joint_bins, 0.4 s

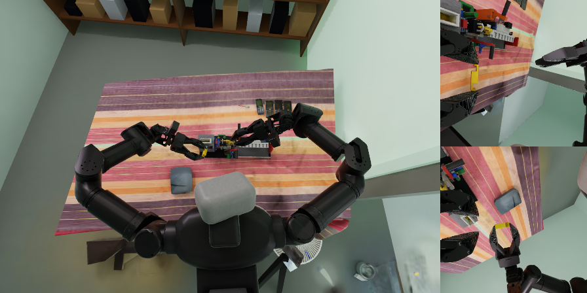R joints 95 -121 -82 -91 -23 -49 47, 388 -70 328, -16 85 -50, 51 51 69, 27. L joints 75 125 45 -99 76 -10 -59, 355 82 261, -32 -86 -40, -94 22 27, 48. Camera 66 0 1286, 30 0 -96, -5 -100 -2

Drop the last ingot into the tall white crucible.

128 128 128 128 128 128 128 76 139 147 137 146 134 117 113 11
